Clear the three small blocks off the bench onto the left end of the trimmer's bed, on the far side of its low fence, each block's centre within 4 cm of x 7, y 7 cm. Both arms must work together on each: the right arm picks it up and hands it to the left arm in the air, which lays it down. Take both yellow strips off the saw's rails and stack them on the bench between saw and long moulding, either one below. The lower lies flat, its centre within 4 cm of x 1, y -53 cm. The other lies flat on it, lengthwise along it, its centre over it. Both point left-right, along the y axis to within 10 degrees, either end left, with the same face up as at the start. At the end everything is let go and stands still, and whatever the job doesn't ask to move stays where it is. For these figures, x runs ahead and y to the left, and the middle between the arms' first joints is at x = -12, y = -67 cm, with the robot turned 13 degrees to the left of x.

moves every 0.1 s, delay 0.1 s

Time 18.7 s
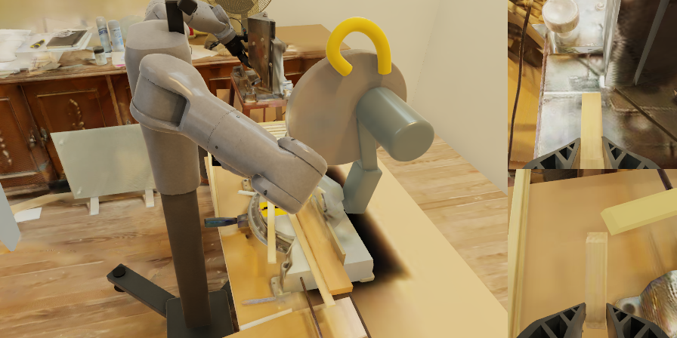C536 R485676496498572569600500502010e514599384 L494658657555583512521500402011e425578586

L499508499
L499506499500500501514
L499505498500500500508
L499503498499500500505
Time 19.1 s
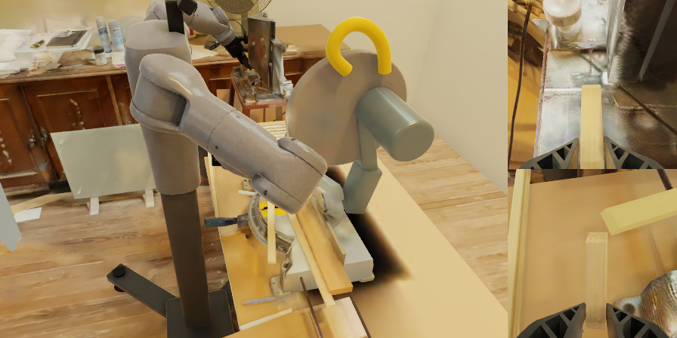C536 R485676496498572569600500502010e514599384 L494660657555583512521500402019e425579586

L498501500
hold
hold
L500495499
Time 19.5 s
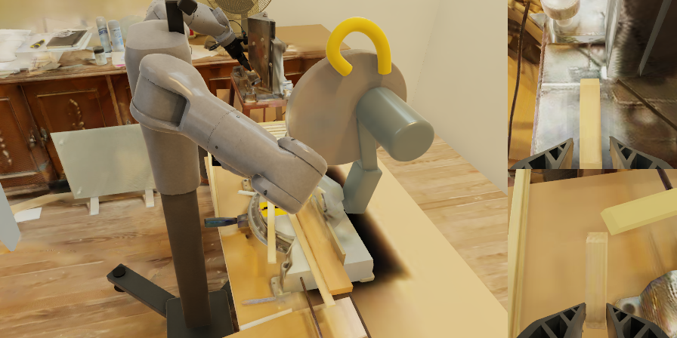C536 R485676496498572569600500502010e514599384 L494661657554583512521500402019e425579586

L498491499
L493480498
L489472496
L481467486
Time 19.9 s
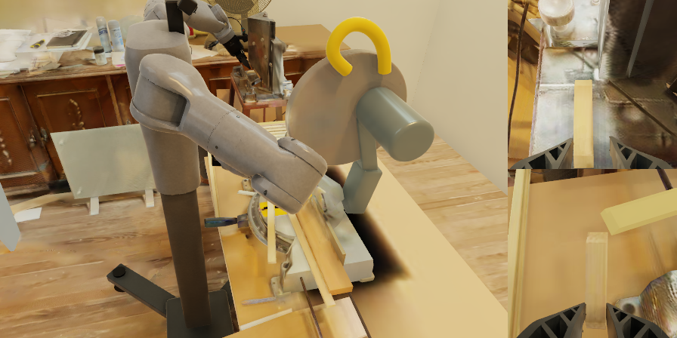C536 R485676496498572569600500502010e514599384 L491654655554584511521499402019e420573584

L476467476501501500500
L473478459501505501500
L476485447500508501500
L484493437499510501500
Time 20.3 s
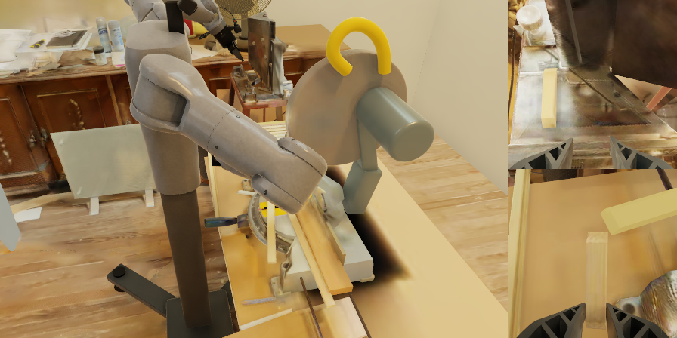C536 R485676496498572569600500502010e514599384 L483644640555583508515500401019e407559578

L492496434500512500500
L498500429499516500500
L499501430500518500500
L501503431500520500500
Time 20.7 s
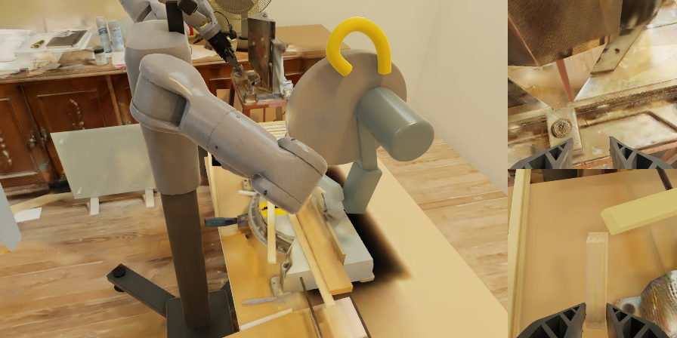C536 R485676496498572569600500502010e514599384 L482644611556583496493501400019e398550570

L503504431499522500500
L505504431499523500500
L505504431500524500500
L505505431500525501500
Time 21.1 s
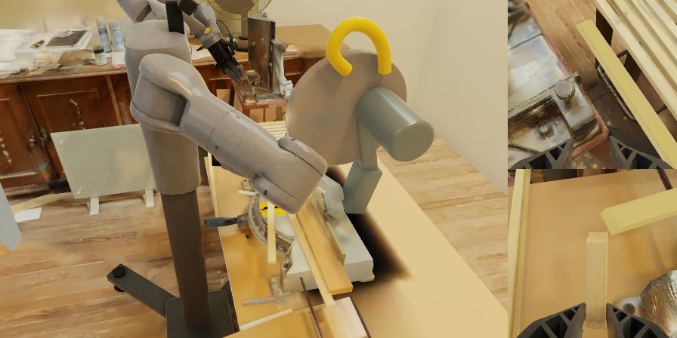C536 R485676496498572569600500502010e514599384 L484645583552583478460501408019e397547567

L505506431500525501500
L504510430501527501500
L502514431503528502500
L500518432505530503500
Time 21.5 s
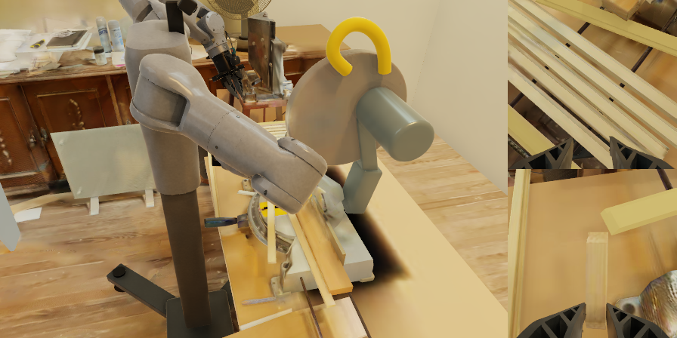C536 R485676496498572569600500502010e514599384 L486650555538585464429502430019e401549571

L499520431505532503500
L499521431505532504506
L498521431505532504506
L499518435504529502505
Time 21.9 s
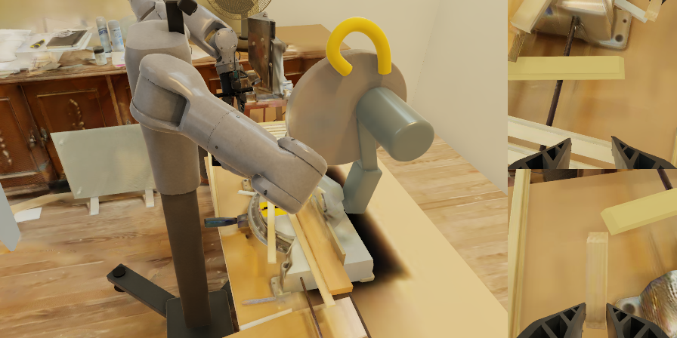C536 R485676496498572569600500502010e514599384 L485659529514591461405502470024e414563580

L500515441503525502500
L500510458501518502500
L502505470499511501500
L501503488500505500500
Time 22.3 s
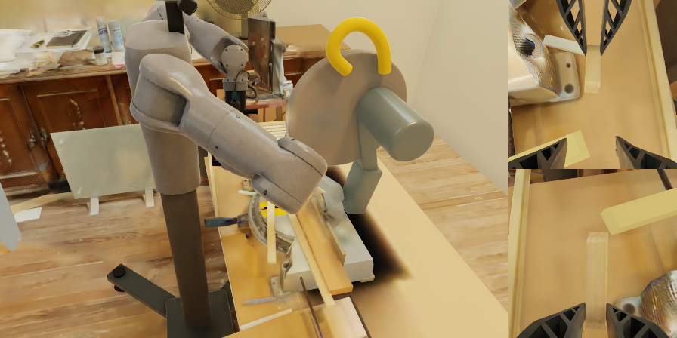C536 R485676496498572569600500502010e514599384 L484664512501593463400500496025e427582586

L501501495
hold
hold
L500504498
L501506495
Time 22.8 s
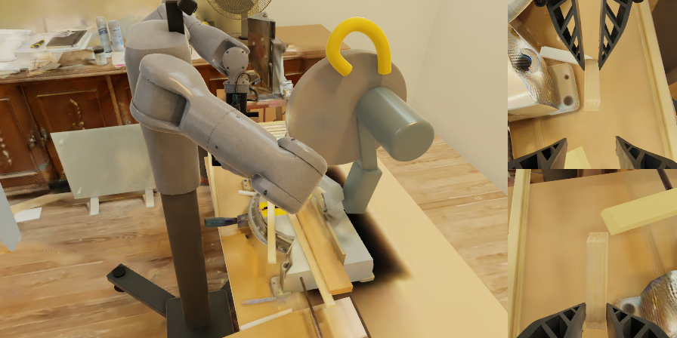C536 R485676496498572569600500502010e514599384 L485664510502593462400501498025e430587586

L501511488
L501516483
L499516483
L498514485
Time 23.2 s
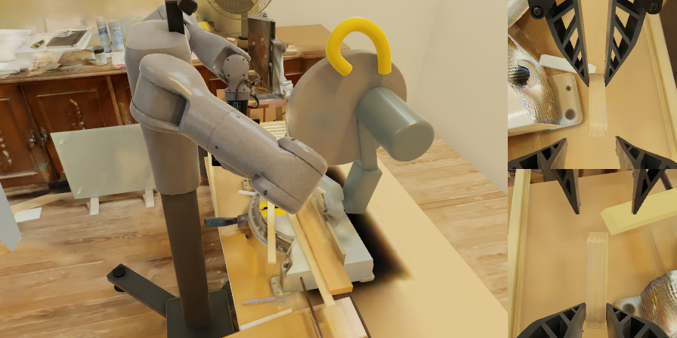C536 R485676496498572569600500502010e514599384 L485670505502593463400501498025e433593585

L499509490
L499505494
L500502499500500501474
L499501500500500501474
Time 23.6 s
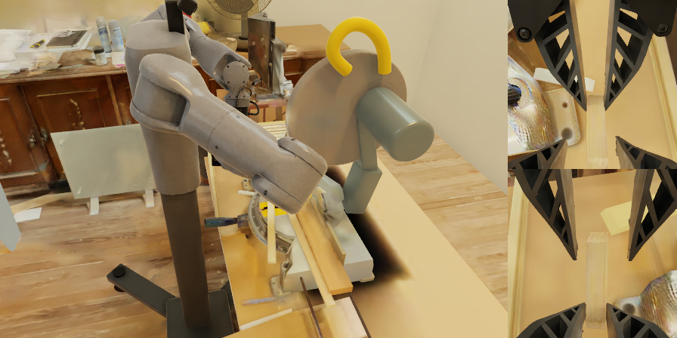C536 R485676496498572569600500502010e514599384 L485672502501593462400500498012e436596584

L500501501500500500489
L501501501500500500491
L501501501500500500491
L500501501500500500491
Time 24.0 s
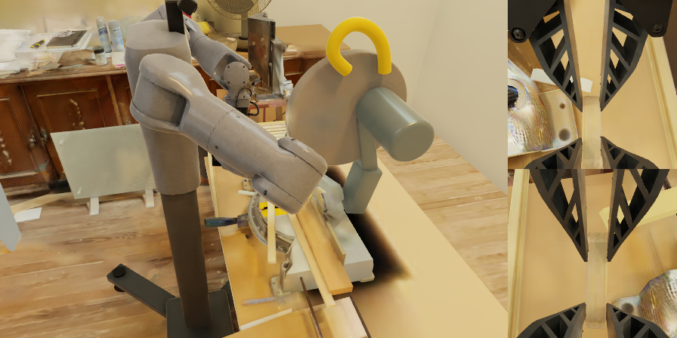C536 R485676496498572569600500502010e514599384 L485672502501592462400500498009e436597584

R499500500500500500515
R499500500500500500515
R499500500500500500511
hold
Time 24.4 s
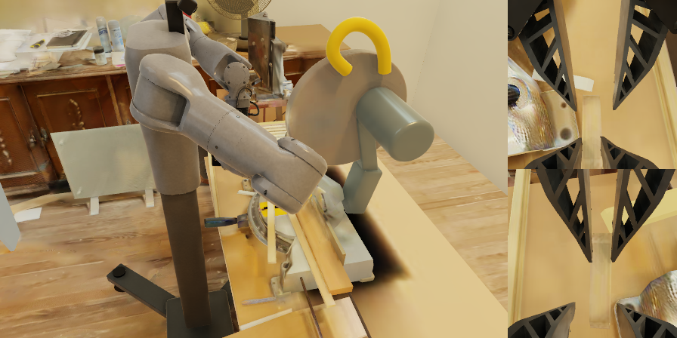C536 R485676496498572569600500502023e514599384 L485672502501592462400500498009e436596584

hold
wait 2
L500496503
L500492506
L501484516500497500491
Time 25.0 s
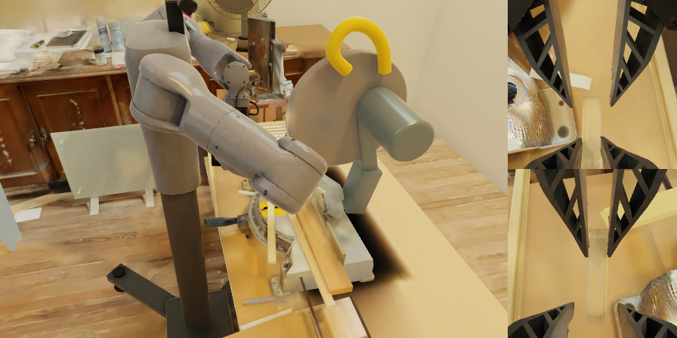C536 R485676496498572569600500502024e514599384 L485671503500592462400500498010e433592584

L502479524499494499491
L504476539499487497491
L503475550498482498491
R501501500499503501500 L501478561498477498491
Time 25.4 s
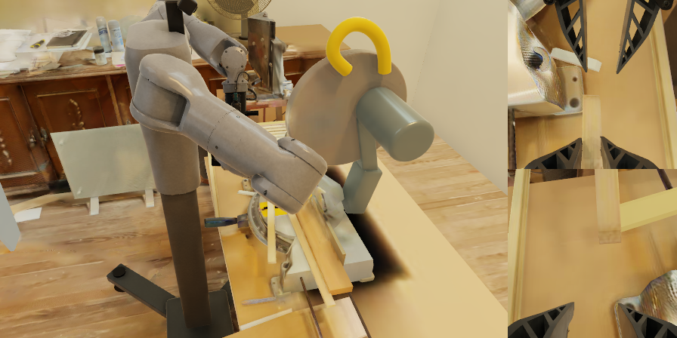C536 R485676496498572569600500502024e513599384 L485661516508590458402500482010e422575584

R502502500499505503500 L502481567497473497491
R503503499498511507500 L500482570497471498491
R506505498496517509500 L501481569496470498491
R506506497495521511500 L501482568496470498491
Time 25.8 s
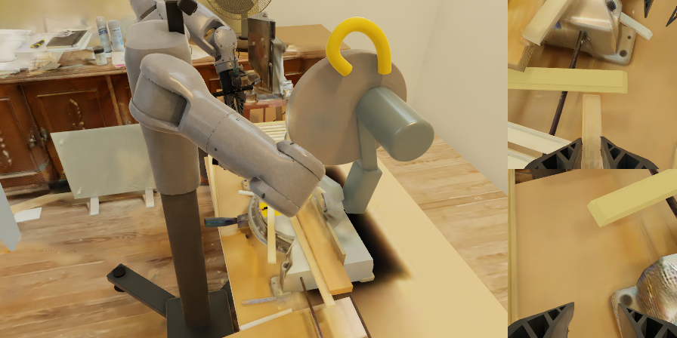C536 R487678495503575566599508486024e512602384 L486653541529586458417501445010e407551575

R505507497495523512500 L500483568497470498491
R503506498495523512500 L498486567498470498491
R502505498495522512500 L497488567499470499491
R502504498496523512500 L495492567500470499491
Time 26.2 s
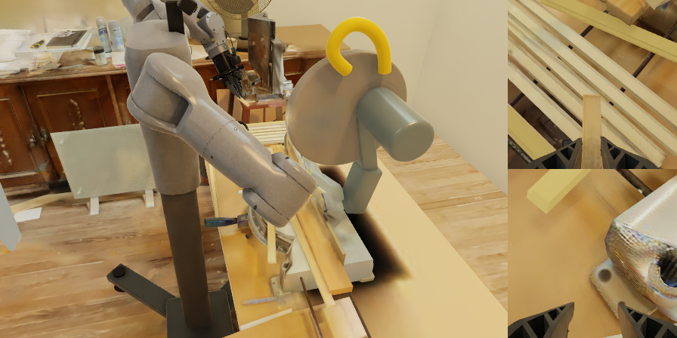C536 R489681493511582556585521452024e509609385 L486647568547583471448499414009e399544567

R503504498495523512500 L494494566500470500491
R501504498495523512500 L492495566500470501491
R502503499496523511500 L494495566501470500491
R500504498495523511500 L495496565501472500491
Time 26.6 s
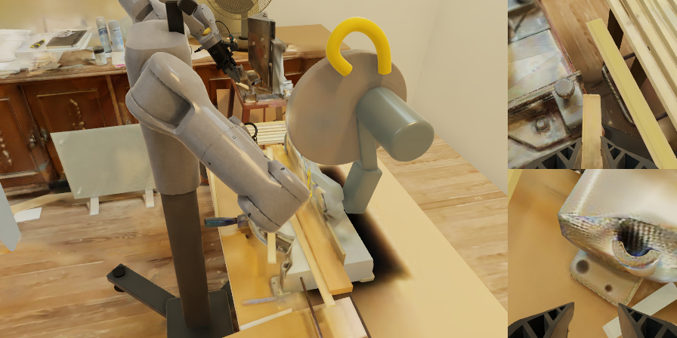C536 R491683491514588544559529424024e507615388 L483645596555584495491500400009e397544566

R500504498495524511500 L496496564500475500491
R498504499495524511500 L502499563500482500491
R497504499494524511500 L506500563500488500491
R496504500495524510500 L512502562500493500491
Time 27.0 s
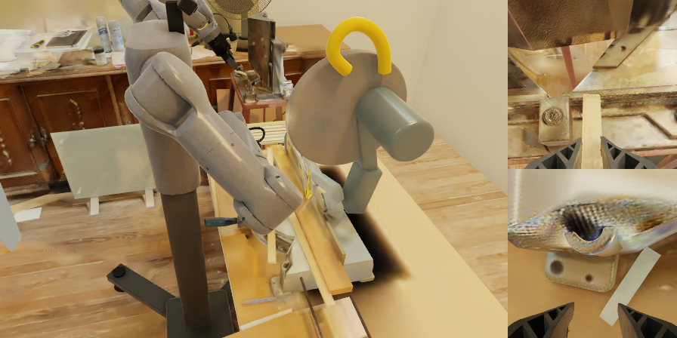C536 R491685489513594530523527406024e505621393 L482644622553584510519500402009e400549571

R496504501495523510500 L514504563
R495505500494521510500e504504518 L514505555
R496504501495520508500e509499519 L512504548
R500502501496514504500 L510503533
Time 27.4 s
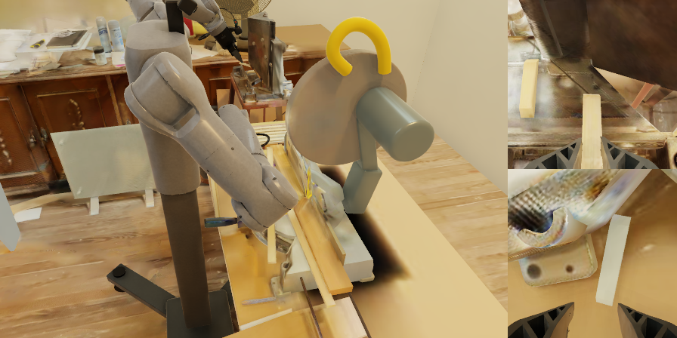C536 R488687488508598519488520403024e504625399 L486646645552584511521500402009e410559579

R500501501498508502500 L508502521
R500500501499504501500 L505501509
Re507494503 L503500502
Re507493502 L502500499
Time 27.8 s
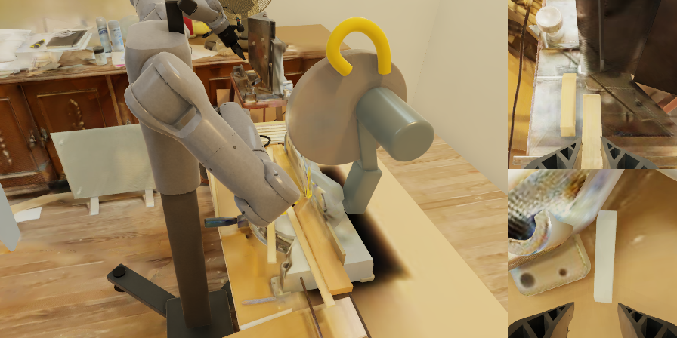C536 R487687488506599516481517403024e505625402 L487646651553584512522500402009e414564582

R504499501 L502500499
R502500501 L502500499
L502500499
hold
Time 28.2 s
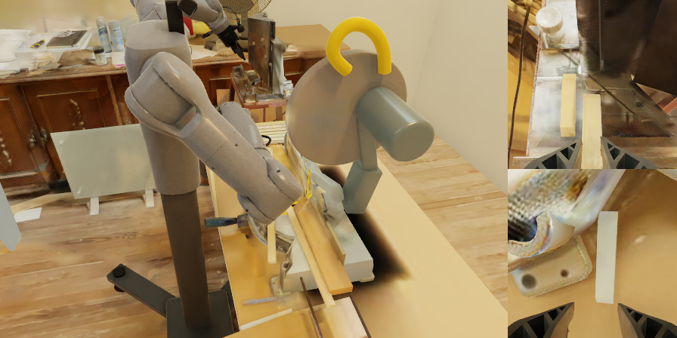C536 R488687488507599516481517403024e507624403 L488646651553584512522500402009e414565582

hold
hold
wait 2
R500501500 L503502501
R500503500500501500500 L506504501
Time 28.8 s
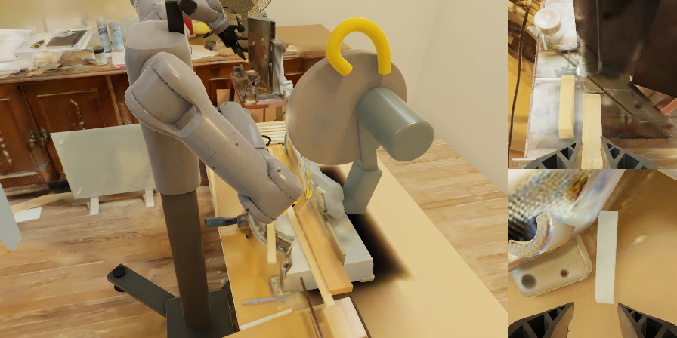C536 R488687488507598516481517403024e507623403 L488646651553584512522500402009e415566583

R499506500 L512509502
R499509500500502500500e510490504 L516513503500500499491
R499512499e512489505 L515518502
R504511499500501498500 L511520502
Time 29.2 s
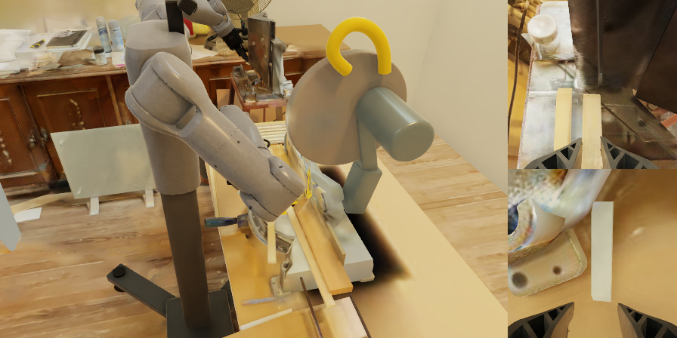C536 R488691488507598516478517404024e508622404 L494651652554584511522499402009e418570584

R501510499 L505520501
R499509499 L501519501
R499507500e506494503 L499516501
R499506500e508492505 L499513500
